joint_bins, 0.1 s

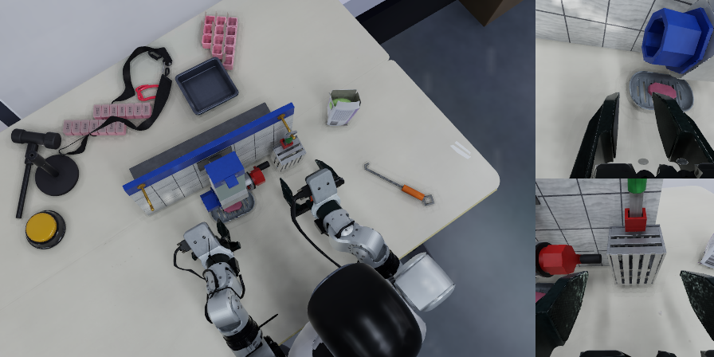R joints -4 0 8 -47 18 61 -33, 304 -138 97, 93 -11 -34, -13 -99 -3, 82. L joints -21 1 4 -30 -26 79 9, 330 73 54, 77 -32 -56, -20 -94 28, 30. Camera 80 115 1139, 23 -17 -96, -59 -81 0

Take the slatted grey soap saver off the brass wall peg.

128 128 127 127 129 129 129 255 129 129 127 128 127 126 126 95
